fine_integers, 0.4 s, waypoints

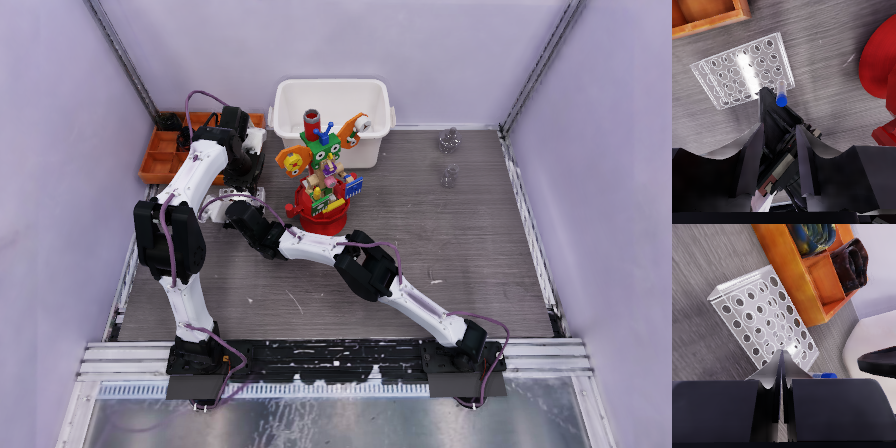R 415 259 51, 79 50 -35, 58 -46 66, 0. L 413 234 133, 33 -9 -94, -25 -97 0, 33. Camera -171 7 968, 49 -1 -87, -1 -100 0
41519,25871,5102,19322,15506,17174,0,41302,23351,13286,30249,-3886,5376,3325

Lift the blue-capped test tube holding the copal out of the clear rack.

41491,26077,4696,19225,15775,17156,0,42132,23023,11099,30258,-3881,5399,3340
